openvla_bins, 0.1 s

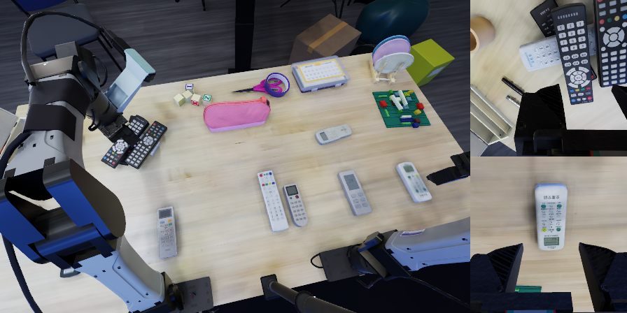R 561 56 585, -6 41 91, -98 16 -14, 74. L -324 -76 619, -15 22 96, 71 70 -5, 72. Camera 661, 0 -41 -91

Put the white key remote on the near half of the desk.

128 128 128 128 128 128 195 124 127 129 129 127 122 191
